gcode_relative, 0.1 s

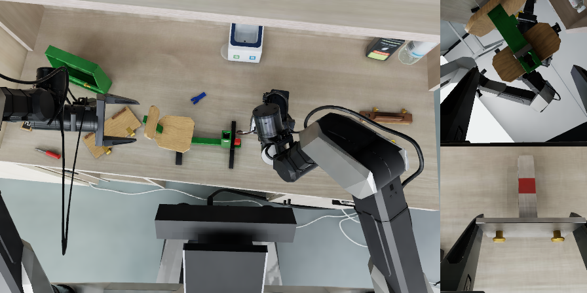R 433 -133 44, 73 -9 -68, -12 -99 1, 76. L 366 202 159, 8 -92 -38, 81 -17 57, 83. Camera 152 -2 830, 23 0 -97, 2 -100 0

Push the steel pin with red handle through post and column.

T1 G91 G1 X-0.1 Y0.4 Z0.0 A0.0 B0.0 C0.0 S34.8
T2 G91 G1 X0.0 Y0.0 Z0.0 A0.0 B0.0 C0.0 S81.1
